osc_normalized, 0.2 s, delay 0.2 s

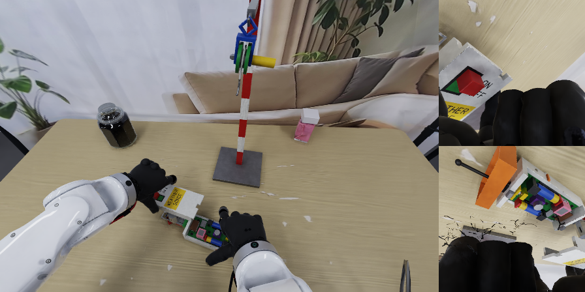R 322 -33 103, 7 51 -86, -96 28 8, 88, tips -30 -83 212, -14 -207 208, -4 -128 129, 4 -129 100, 23 -132 101. L 459 177 102, 0 0 -100, 94 -34 0, 68, tips -41 112 201, -23 200 197, -21 139 96, -6 135 87, 10 128 81. Camera 161 -12 621, 68 1 -74, 0 -100 -1

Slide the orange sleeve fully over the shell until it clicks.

[0.014, -0.075, 0.007, 0.039, -0.038, -0.031, -0.95, 0.000, 0.000, 0.000, 0.000, 0.000, 0.000, 0.000, 0.000, 0.000, 0.000, 0.000, 0.000, 0.000, 0.000, 0.000, 0.000, 0.000, 0.000, 0.000, 0.000, 0.000, 0.47, 0.000, 0.000, 0.000, 0.000, 0.000, 0.000, 0.000, 0.000, 0.000, 0.000, 0.000, 0.000, 0.000, 0.000, 0.000]
